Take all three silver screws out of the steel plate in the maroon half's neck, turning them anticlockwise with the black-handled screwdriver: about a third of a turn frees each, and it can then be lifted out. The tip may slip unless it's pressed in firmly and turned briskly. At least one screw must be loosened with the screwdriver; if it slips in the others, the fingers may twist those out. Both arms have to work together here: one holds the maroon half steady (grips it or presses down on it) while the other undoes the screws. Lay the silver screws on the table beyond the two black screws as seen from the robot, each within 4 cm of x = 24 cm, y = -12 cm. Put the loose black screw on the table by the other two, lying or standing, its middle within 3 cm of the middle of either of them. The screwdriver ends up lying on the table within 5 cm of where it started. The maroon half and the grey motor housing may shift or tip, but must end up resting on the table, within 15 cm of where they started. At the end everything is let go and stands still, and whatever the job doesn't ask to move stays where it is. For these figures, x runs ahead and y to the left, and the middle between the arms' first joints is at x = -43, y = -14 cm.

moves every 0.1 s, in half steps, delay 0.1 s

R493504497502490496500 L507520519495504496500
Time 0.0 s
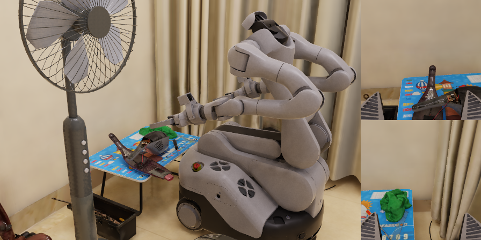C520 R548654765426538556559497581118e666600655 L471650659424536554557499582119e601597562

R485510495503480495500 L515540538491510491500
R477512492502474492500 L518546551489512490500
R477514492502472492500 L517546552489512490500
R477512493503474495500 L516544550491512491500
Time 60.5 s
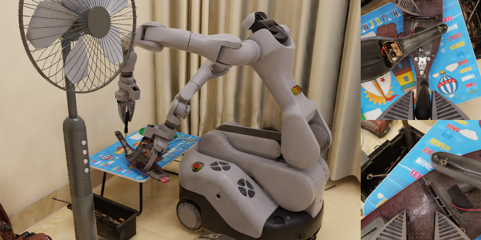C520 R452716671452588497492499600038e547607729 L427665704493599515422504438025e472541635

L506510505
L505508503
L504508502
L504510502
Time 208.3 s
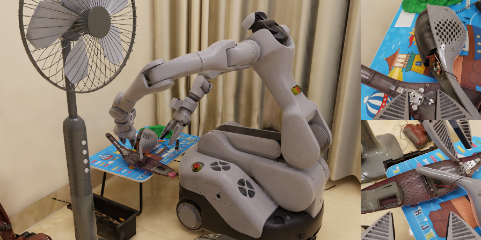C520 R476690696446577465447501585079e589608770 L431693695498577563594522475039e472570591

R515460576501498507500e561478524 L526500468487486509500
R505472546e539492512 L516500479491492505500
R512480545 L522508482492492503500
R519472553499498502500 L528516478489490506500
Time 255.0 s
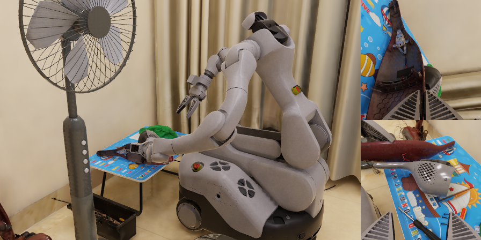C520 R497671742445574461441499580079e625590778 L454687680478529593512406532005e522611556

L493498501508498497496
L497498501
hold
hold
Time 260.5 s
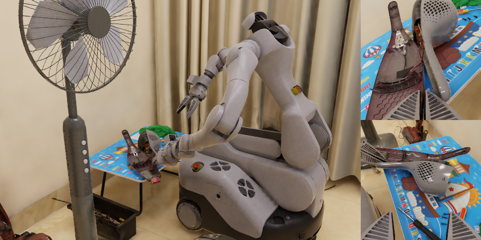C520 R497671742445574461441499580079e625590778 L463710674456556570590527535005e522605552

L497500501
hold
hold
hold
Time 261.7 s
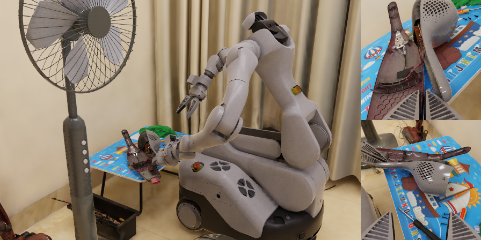C520 R497671742445574461441499580079e625590778 L463711674455555570589529535010e522606553

hold
hold
hold
L500488496
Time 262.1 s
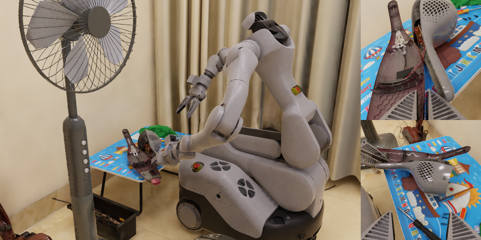C520 R497671742445574461441499580079e625590778 L463711674455555570589529535014e522605552

L502476490
L500466487497498496500
L496462485496496494500
L477454493495488487526
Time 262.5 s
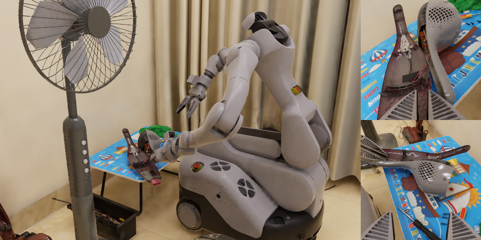C520 R497671742445574461441499580079e625590778 L462704672454555570589528536014e522601551

L461452499494480480526
L449456514492480479516
L441466523493482481500
L442468526497486488500
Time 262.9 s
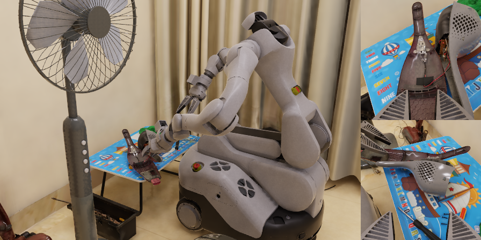C520 R497671742445574461441499580079e625590778 L454697673454565561587517547039e519599551

L436478532498486490500e464540539
L437496539497486488500e456552552
L427494543496486489500
L422490545498486490500
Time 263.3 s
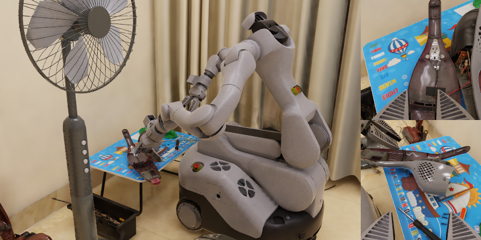C520 R497671742445574461441499580079e625590778 L444696678456572554583510555039e511606559

L422492548498486490500
L424494548498484490500
L451490534500490496500
L453492535501492494500
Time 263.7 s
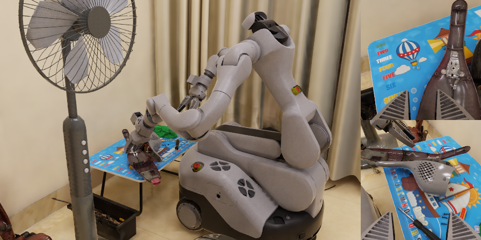C520 R497671742445574461441499580079e625590778 L431697686456576548578505563039e501614573

L450510536497490488500
L438506542499488488500
L459494531501492494500
L471504524
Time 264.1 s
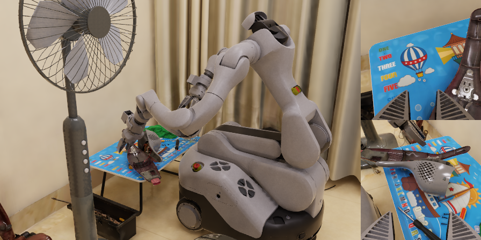C520 R497671742445574461441499580079e625590778 L422699692458579544574501568039e495617584

L477520520500498496500e471486528
L473518520500496496500e471484528
L469508514
L480504510
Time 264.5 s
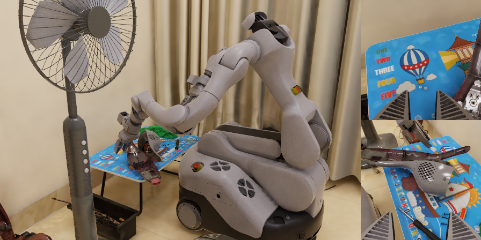C520 R497671742445574461441499580079e625590778 L418703695460581543572499569039e490616589

L491508509
L492510507
L495512506
L495510506
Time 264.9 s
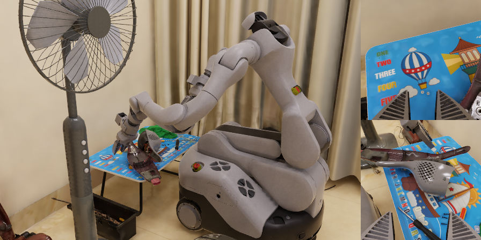C520 R497671742445574461441499580079e625590778 L416705696459581543572499569039e489615592

L497508507e490490507
L495508506e490490507
L488506501
L493504501
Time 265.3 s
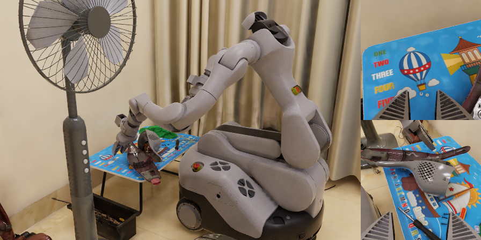C520 R497671742445574461441499580079e625590778 L415707698460581543572499569039e488615593

hold
hold
hold
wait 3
R516500514498508504500 L499502502499488497471
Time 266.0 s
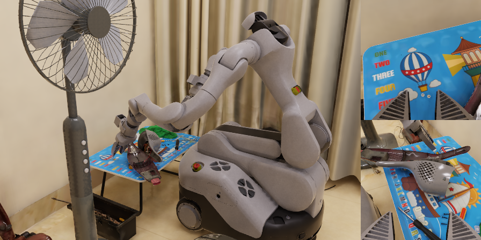C520 R497671742445574461441499580079e628590777 L414707698459581543572499569039e488616594

R529500527497518505500 L496502503499478497471
R548502538496528505500 L499504506500470496486
R551508542495526496500 L504508506498466495500
R544506529497520505500 L509508509498480495500
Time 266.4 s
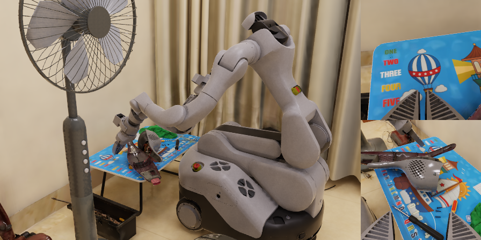C520 R501670747439572467451499587079e635588775 L412707697453581534559500581009e490620598

R526506510500510509500e557552458 L513506510502496496500
R564530506494520508500e595542434 L499500502501486498500
R593536519492532507500e628576396 L494500499500470496500
R589530517490532507500e621576398 L503504508500478496500
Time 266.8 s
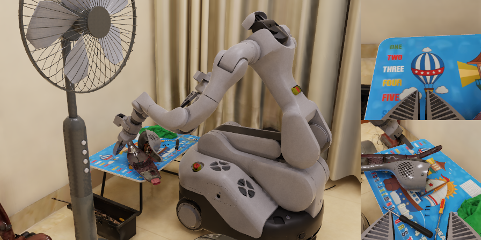C520 R501667753435570472456495590079e639592773 L412708698451583528549500587009e492624603

R609526540490542507500e643600364 L503502512502478496500
R635530574490556507500e665602332 L496500505500470496500
R638534587492554503500e655578347 L500500509502480496500
R636540597495550497500e638552366 L504498511501494498500
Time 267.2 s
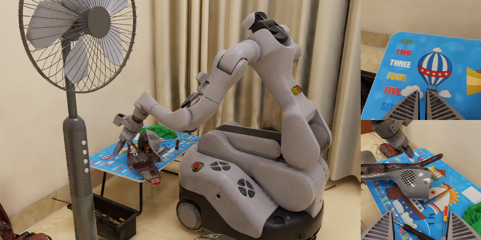C520 R501665748427563473462495592079e648603763 L412708699449584519532499595009e495629612

R627546592497542492500e614528392 Le514514513
R607550568496530489500e583512422 Le517516515
R586548534493526492500e564514429 L506506505502488496500
R557522524495524502500 L504506506500478496500
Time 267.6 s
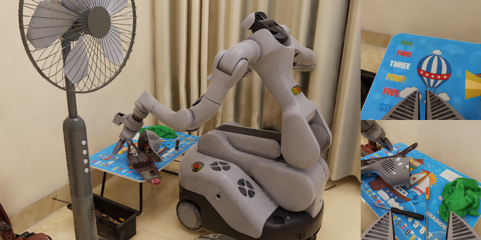C520 R516669761424564487480497598079e661608750 L411708699449584517530499595009e498631616

R546512524496522503500 L497502505499476497500
R535508521496518503500 L508504515500480496500
R527504517498514504500 L511506514501482494500
R524504515499512502500 L511506514503484495500
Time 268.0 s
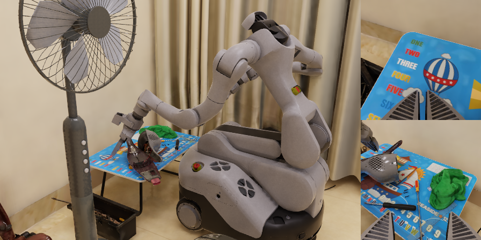C520 R524670766422562496494499600079e668611739 L410708699447585508514500599009e503634627

R518500513499508502500 L509506509502486496500
R511500510 L504504502499492497500
R505502504 L504508502499492497500
L500512496499488497500e519498540
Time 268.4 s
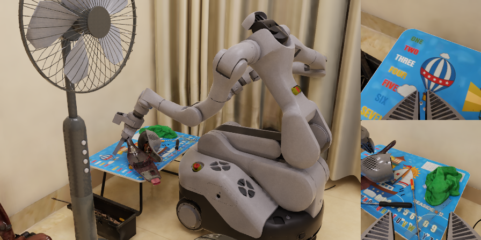C520 R527671768421561499499499600079e670612735 L410709701448585504506499600009e507635635

L504514497499488497500e523500540
L513514510
L507514503
L503516493
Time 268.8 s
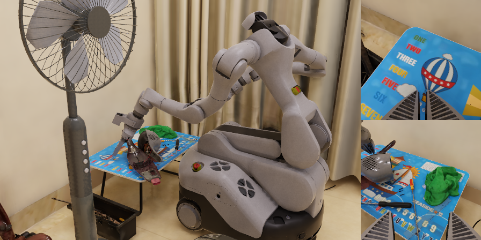C520 R527671768421561499499499600079e670612735 L410710701448586502501499600009e509634640

L503512493e512502512
L504508491e512502512
L511508501
L506506496
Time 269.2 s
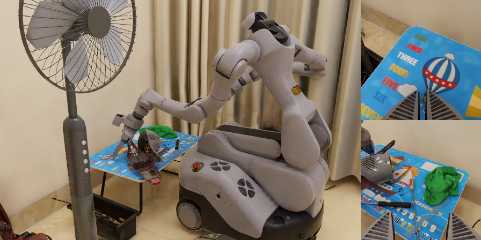C520 R527671769421561500499499600079e670612735 L410711701448585501501499600009e510635641

L507506494
L507506494
L504504495
L502504496
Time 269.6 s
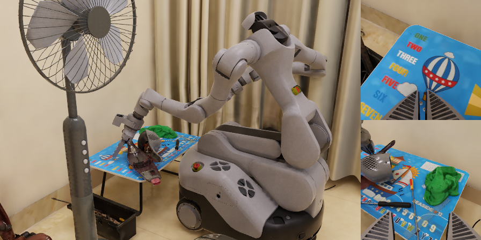C520 R527671769421561500499499600079e670612735 L410712701449586501501499600009e510635641

L501502498
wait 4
L501504498
L502506496
L502508496
L500508496
